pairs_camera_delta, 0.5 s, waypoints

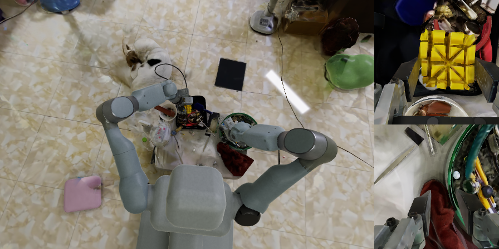R 228 88 1235, -9 18 98, 86 -47 17, 31. L -4 -97 1308, 32 29 90, 8 94 -33, 57. Camera 1311, 1 -32 -95

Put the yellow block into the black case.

R: position x=-77 y=+22 z=-8 rotation rx=-0.1 ry=+3.0 rz=+8.5 grip=+2 | L: position x=+4 y=-44 z=+54 rotation rx=+1.1 ry=+3.3 rz=+7.3 grip=-41
